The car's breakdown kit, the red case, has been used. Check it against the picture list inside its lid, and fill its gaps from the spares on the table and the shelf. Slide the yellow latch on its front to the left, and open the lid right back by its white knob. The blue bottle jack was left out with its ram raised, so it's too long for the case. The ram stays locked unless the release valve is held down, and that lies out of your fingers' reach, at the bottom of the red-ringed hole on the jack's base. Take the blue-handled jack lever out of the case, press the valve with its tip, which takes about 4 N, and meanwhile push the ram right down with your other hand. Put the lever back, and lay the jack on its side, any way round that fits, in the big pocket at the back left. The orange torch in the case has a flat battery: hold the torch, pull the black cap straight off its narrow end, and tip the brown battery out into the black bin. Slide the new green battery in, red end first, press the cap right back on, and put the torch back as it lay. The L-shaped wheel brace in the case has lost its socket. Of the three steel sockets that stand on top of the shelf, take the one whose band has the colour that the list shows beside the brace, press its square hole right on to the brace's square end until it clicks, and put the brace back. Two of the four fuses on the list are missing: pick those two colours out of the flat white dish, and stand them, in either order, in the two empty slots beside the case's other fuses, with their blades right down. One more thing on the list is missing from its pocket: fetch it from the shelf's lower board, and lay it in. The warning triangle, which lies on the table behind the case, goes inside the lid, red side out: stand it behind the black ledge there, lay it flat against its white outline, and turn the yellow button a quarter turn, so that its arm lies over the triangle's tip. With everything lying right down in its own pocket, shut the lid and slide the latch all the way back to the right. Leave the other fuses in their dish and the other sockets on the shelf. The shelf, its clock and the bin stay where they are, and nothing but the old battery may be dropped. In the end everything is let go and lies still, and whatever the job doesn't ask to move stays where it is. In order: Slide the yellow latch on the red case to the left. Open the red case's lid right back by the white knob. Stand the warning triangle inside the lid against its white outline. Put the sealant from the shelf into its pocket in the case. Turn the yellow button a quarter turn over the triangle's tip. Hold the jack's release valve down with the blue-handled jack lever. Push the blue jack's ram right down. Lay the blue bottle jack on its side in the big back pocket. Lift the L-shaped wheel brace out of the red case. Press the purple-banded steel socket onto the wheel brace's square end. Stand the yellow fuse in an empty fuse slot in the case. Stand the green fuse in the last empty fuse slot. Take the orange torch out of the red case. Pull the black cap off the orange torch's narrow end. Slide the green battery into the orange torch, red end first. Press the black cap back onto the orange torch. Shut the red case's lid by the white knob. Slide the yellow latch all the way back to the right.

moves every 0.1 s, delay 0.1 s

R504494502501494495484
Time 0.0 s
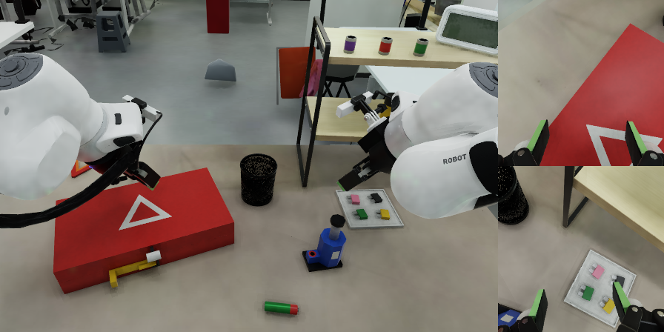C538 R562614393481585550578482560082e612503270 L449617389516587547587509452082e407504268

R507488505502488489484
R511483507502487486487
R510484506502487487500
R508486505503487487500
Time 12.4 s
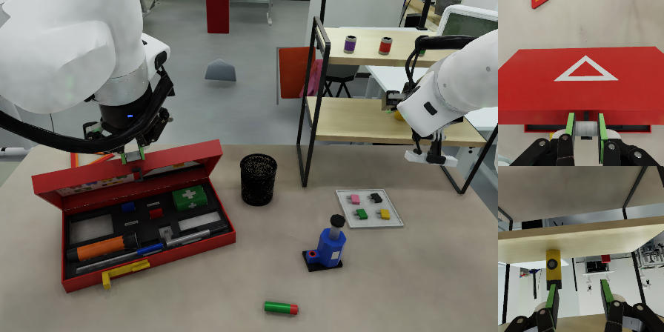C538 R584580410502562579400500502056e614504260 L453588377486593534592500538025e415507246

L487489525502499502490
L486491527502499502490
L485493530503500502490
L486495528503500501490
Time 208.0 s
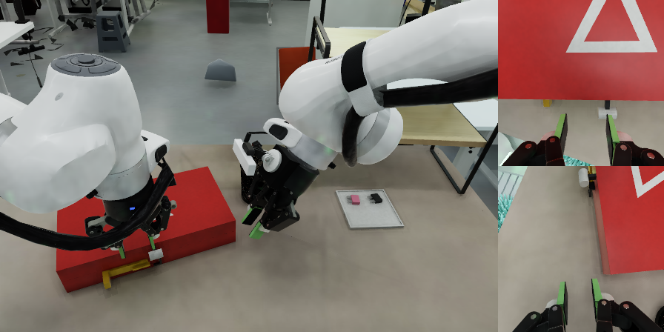C538 R507623362449583479461500592034e597507293 L455622346497600506592500540044e409507244

L475500487492501496480
L474502487492500496480
L479511491494500497482
L485518495496500498490
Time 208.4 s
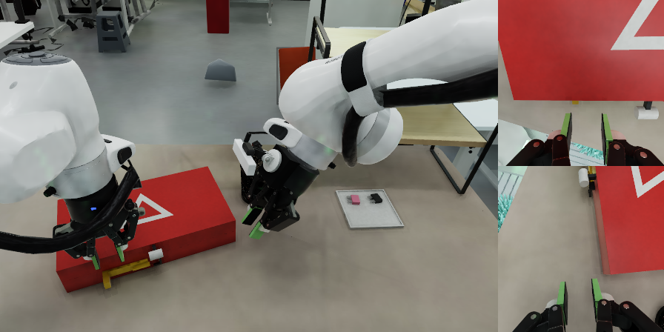C538 R507623362449583479461500592034e597507293 L445624341502600495592500540025e406507243

L495525498
L499528501
L501517502
L502514502
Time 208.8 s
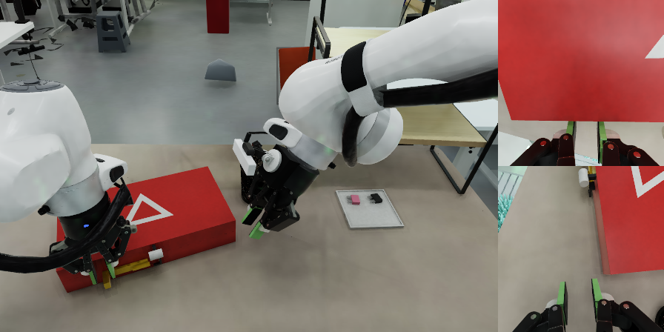C538 R507623362449583479461500592034e597507293 L444633340503600493592500540024e407506248

L502513501
L502517501
L501511501
L505502503
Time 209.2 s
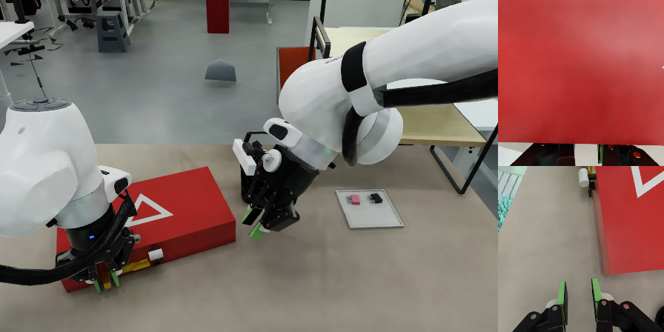C538 R507623362449583479461500592034e597507293 L444638340503600493592500540024e408505253

L508500504
L510500504
L508501504
L508501504
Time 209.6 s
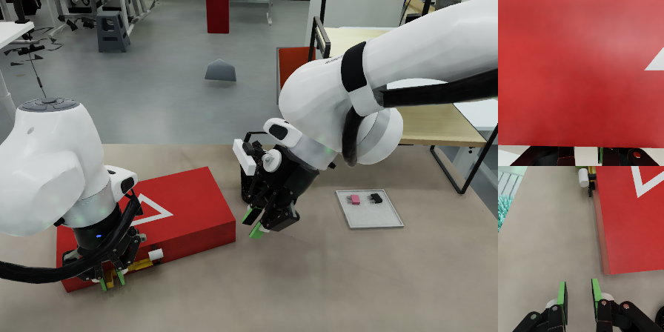C538 R507623362449583479461500592034e597507293 L447638341503600493592500540024e409505255

L508500504
L508500504
L505500503
L503500502
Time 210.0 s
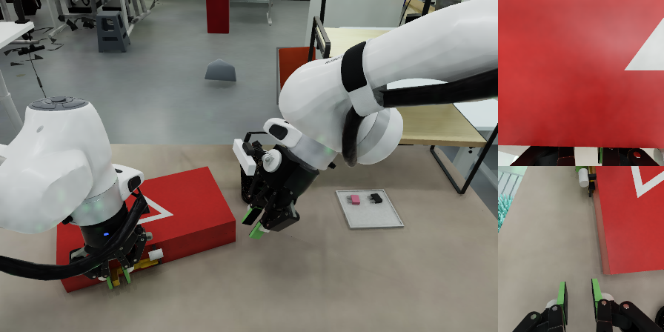C538 R507623362449583479461500592034e597507293 L449638342503600493592500540024e409504257

L502500501
L502500502
L502500502
L502500502
L502500501
L502500501
L502500501
L502500501
L501501501
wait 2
L497492499
L495484498
L494469497
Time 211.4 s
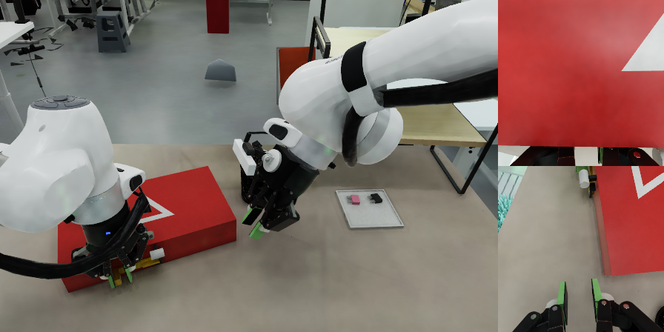C538 R507623362449583479461500592034e597507293 L449637343503600494592499540024e409505256

L494461494
L498459489499500501526
L500461484499500501526
L502464480499500501524
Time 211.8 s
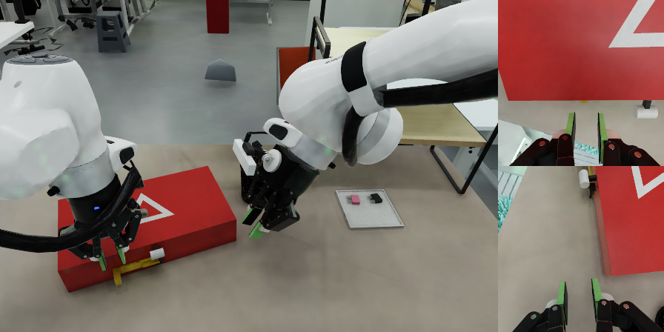C538 R507623362449583479461500592034e597507293 L450620340503600494592499540033e405508242

L502464480499500500516
L500479487499500500508
L498494494
L496504498
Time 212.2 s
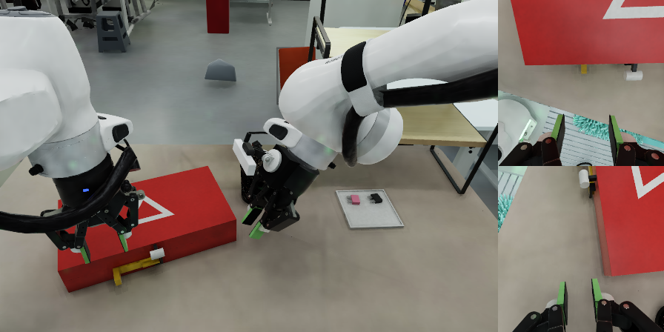C538 R507623362449583479461500592034e597507293 L451610335504600494592499540050e402511233

L497502499
L496499498
L496500498
L496500499
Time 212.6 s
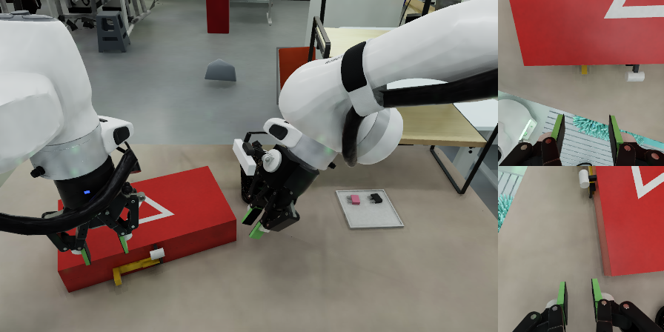C538 R507623362449583479461500592034e597507293 L451610335504600494592499540050e402511233

L498501499
L499500499
hold
hold
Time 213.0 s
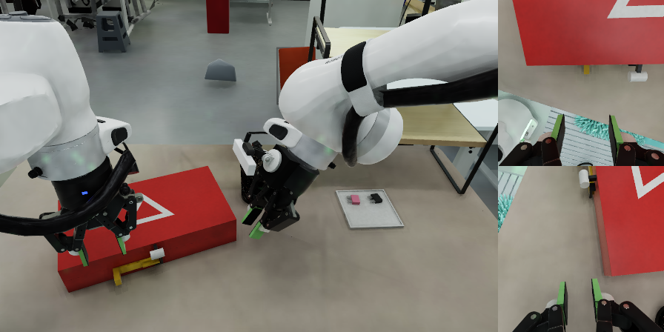C538 R507623362449583479461500592034e597507293 L450610335503600494592499540050e402511233

hold
hold
hold
hold
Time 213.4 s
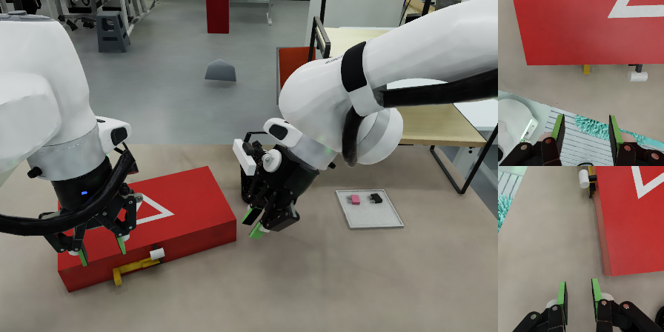C538 R507623362449583479461500592034e597507293 L450610335503600494592499540050e402511233

hold
hold
hold
hold
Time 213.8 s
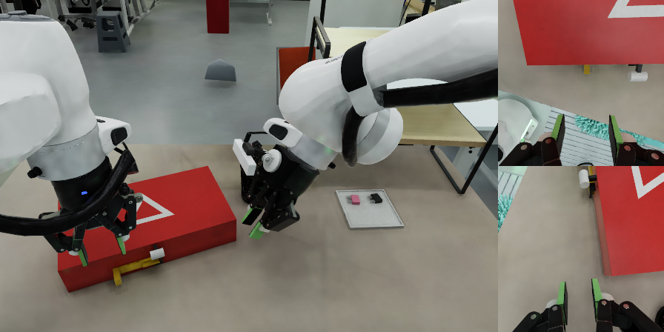C538 R507623362449583479461500592034e597507293 L450610335503600494592499540050e402511233

hold
hold
hold
hold
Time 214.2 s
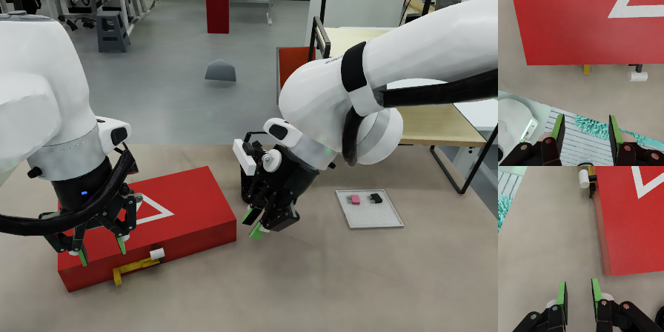C538 R507623362449583479461500592034e597507293 L450610335503600494592499540050e402511233

done
